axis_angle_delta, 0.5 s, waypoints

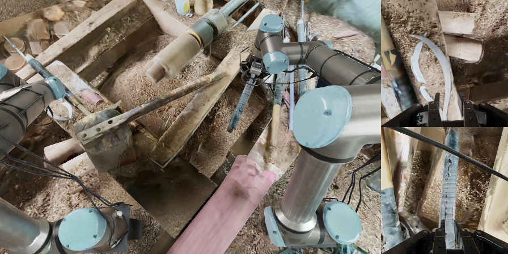R 620 -232 94, 0 0 -100, 39 92 0, 20. L 526 732 94, 20 15 -97, -59 80 0, 36. Camera -17 48 968, 42 1 -91, -2 -100 -2

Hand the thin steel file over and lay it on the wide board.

right position: 8.1 -9.6 -0.2; rotation: 0.73 -0.23 0.65 5.3
left position: 0.0 0.0 0.0; rotation: -0.05 -0.53 0.84 0.1; gripper: 3.5
